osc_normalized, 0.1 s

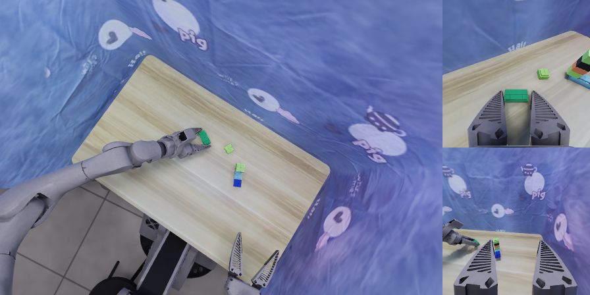R 359 -248 254, 94 2 -34, 1 -100 -2, 119. L 614 86 26, 50 -38 -78, -60 -80 1, 75. Camera 498 -51 1012, 11 5 -99, 43 -90 0

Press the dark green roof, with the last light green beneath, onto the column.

[0.000, 0.000, 0.000, 0.000, 0.000, 0.000, -0.98, 0.000, 0.000, 0.000, 0.000, 0.000, 0.000, -0.05]
